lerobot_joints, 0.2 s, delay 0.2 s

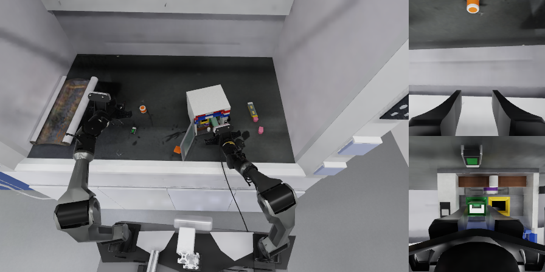R joints 29 106 -59 19 -20 -14, 470 -75 71, 87 33 -36, -35 94 0, 26. L joints 14 88 -76 -44 25 49, 469 337 225, 91 -10 -41, 10 99 0, 37. Camera -86 -37 940, 51 2 -86, 6 -100 1
{"right_j1.pos": 29.1, "right_j2.pos": 105.6, "right_j3.pos": -59.1, "right_j4.pos": 19.2, "right_j5.pos": -20.4, "right_j6.pos": -14.2, "right_grip.pos": 30, "left_j1.pos": 13.7, "left_j2.pos": 87.6, "left_j3.pos": -75.6, "left_j4.pos": -43.8, "left_j5.pos": 25.5, "left_j6.pos": 48.6, "left_grip.pos": 44}

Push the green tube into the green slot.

{"right_j1.pos": 28.9, "right_j2.pos": 107.1, "right_j3.pos": -62.7, "right_j4.pos": 20.5, "right_j5.pos": -18.3, "right_j6.pos": -16.2, "right_grip.pos": 0, "left_j1.pos": 13.7, "left_j2.pos": 87.6, "left_j3.pos": -75.6, "left_j4.pos": -43.8, "left_j5.pos": 25.5, "left_j6.pos": 48.6, "left_grip.pos": 44}
